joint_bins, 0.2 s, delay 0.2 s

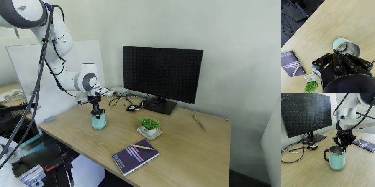R joints 15 21 17 -133 -14 153 59, 431 292 97, 0 0 -100, 29 96 0, 6. Camera 209 -501 600, 53 74 -41, 81 -59 -2

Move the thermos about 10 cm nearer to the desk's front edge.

129 130 127 128 126 130 130 1
